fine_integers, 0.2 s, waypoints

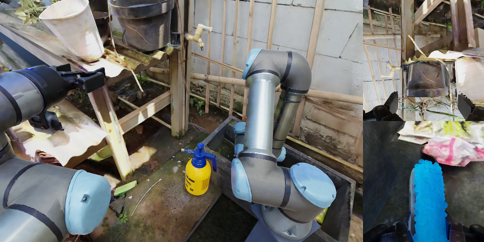R 316 -544 31, -29 -28 -91, -70 71 0, 48. L 408 149 758, 78 -60 -19, 62 79 5, 88. Camera -86 138 961, 68 -35 -65, -46 -89 0
31615,-54389,3060,10394,-25378,2179,4801,40776,14901,75821,6144,16729,-4422,8760

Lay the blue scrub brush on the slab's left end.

31611,-54386,4237,10414,-25384,2184,824,40757,14916,75846,6131,16725,-4421,8760
